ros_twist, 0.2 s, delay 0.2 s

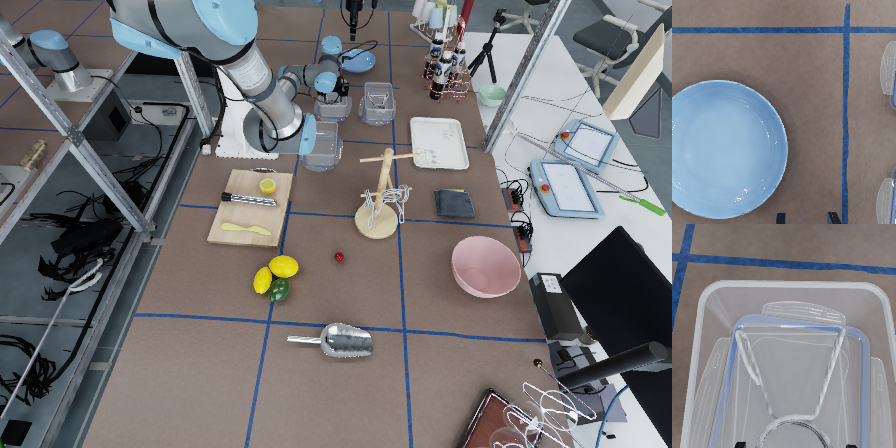R 324 216 47, 1 30 -95, 100 -1 1, 68. L 400 472 203, 0 0 -100, -1 -100 0, 31. Camera 396 -1134 1002, -2 57 -82, 100 5 1

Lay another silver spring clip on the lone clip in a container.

right_twist: {linear: {x: 0.003, y: -0.022, z: 0.075}, angular: {x: 0.00, y: 0.00, z: 0.00}}
right_gripper: {position: 0.068}
left_twist: {linear: {x: 0.000, y: 0.000, z: 0.000}, angular: {x: 0.00, y: 0.00, z: 0.00}}
left_gripper: {position: 0.031}
